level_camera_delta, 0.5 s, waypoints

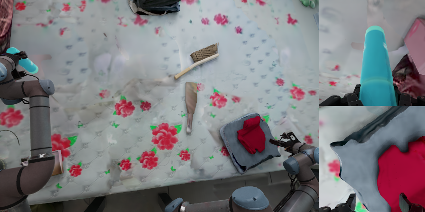R 918 1086 71, 5 95 30, -99 0 16, 75. L -641 977 511, -25 71 66, -93 0 -36, 55. Camera 1242, 13 96 25, 99 -14 0

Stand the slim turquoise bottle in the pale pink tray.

R500500500500500500499 L614379341499498499460
